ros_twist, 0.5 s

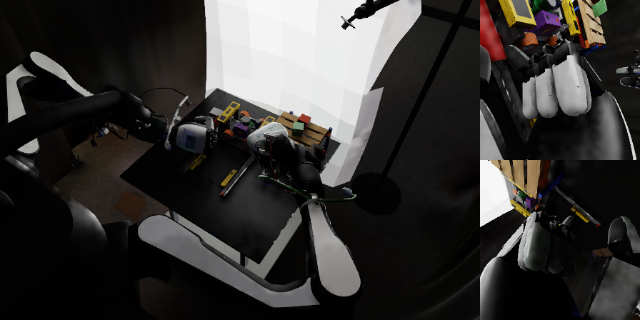R 387 -170 133, -25 23 -94, -67 -74 0, 51, tips 35 108 72, 37 34 78, 23 74 6, 39 72 -7, 54 70 -19. L 504 98 42, 62 0 -79, 0 -100 0, 15, tips 36 -94 72, 35 -52 75, 19 -74 13, 34 -73 -1, 49 -73 -14. Camera -164 -429 899, 55 34 -77, 53 -85 0

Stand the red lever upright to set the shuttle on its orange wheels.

right_twist: {linear: {x: 0.000, y: 0.000, z: 0.000}, angular: {x: 0.00, y: 0.00, z: 0.00}}
right_gripper: {position: 0.056}
right_thumb: {thumb_x: 0.000, thumb_y: 0.000, thumb_z: 0.000}
right_index: {index_x: 0.000, index_y: 0.000, index_z: 0.000}
right_middle: {middle_x: 0.000, middle_y: 0.000, middle_z: 0.000}
right_ring: {ring_x: 0.000, ring_y: 0.000, ring_z: 0.000}
right_little: {little_x: 0.000, little_y: 0.000, little_z: 0.000}
left_twist: {linear: {x: 0.001, y: 0.005, z: 0.017}, angular: {x: 0.02, y: 0.00, z: 0.01}}
left_gripper: {position: 0.009}
left_thumb: {thumb_x: 0.000, thumb_y: 0.000, thumb_z: 0.000}
left_index: {index_x: 0.000, index_y: 0.000, index_z: 0.000}
left_middle: {middle_x: 0.000, middle_y: 0.000, middle_z: 0.000}
left_ring: {ring_x: 0.000, ring_y: 0.000, ring_z: 0.000}
left_little: {little_x: 0.000, little_y: 0.000, little_z: 0.000}
